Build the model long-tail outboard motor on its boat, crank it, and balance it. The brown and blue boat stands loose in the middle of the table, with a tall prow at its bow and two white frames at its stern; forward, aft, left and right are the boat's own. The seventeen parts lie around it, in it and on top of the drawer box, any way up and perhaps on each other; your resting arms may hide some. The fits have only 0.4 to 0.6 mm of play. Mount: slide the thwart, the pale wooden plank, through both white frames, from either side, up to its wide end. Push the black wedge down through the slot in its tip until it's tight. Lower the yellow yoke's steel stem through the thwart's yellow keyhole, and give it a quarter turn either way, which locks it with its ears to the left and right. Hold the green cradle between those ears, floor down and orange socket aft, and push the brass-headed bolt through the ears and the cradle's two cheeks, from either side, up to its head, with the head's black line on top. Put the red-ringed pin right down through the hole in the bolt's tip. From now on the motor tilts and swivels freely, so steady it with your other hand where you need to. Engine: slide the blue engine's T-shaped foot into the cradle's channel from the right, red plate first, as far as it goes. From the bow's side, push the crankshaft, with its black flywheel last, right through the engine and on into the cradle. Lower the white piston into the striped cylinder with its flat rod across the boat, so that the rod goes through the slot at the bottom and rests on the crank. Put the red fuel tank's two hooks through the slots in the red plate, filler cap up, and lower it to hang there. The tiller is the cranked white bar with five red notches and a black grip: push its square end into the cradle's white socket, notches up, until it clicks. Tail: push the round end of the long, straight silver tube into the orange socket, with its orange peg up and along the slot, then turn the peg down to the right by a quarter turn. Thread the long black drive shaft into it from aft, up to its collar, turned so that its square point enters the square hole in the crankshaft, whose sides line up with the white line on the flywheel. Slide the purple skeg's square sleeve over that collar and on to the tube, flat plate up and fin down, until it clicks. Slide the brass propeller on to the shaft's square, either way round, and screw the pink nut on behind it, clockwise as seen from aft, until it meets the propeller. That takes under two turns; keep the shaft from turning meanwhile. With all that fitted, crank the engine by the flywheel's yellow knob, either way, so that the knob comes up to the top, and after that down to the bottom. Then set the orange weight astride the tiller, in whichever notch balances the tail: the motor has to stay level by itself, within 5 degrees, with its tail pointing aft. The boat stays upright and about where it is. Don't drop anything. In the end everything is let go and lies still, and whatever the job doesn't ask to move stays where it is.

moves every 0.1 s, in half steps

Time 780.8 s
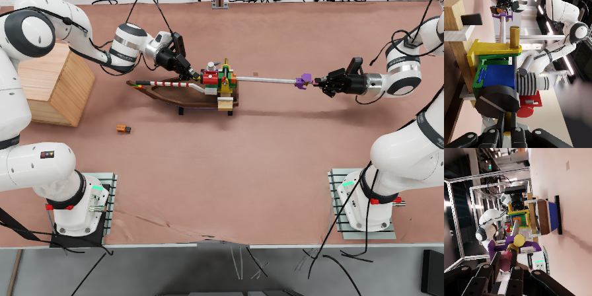C568 R587715406400497505497598480018e644606363 L475711408580497440499400504012e366633380

R514502500
R522502501
R526502501
R524500503
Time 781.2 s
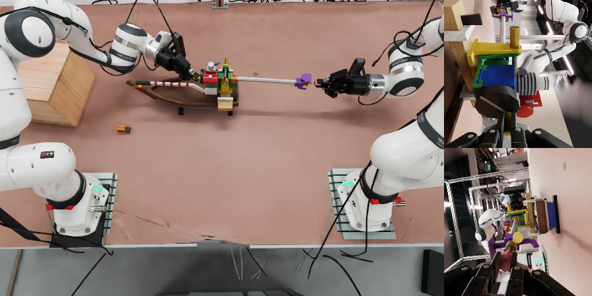C568 R590716406400498505497598480018e645606363 L475711408580497440499400504012e366633380

R522498505
R520496505
R520496505
R516494505
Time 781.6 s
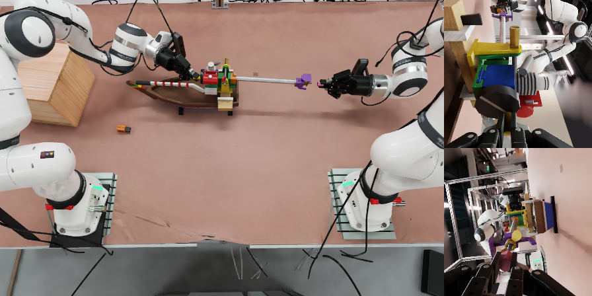C568 R593716405400499505498598480018e646606363 L475711408580497440499400504012e366633380

R518494505
R520492505
R516492505
R510492504
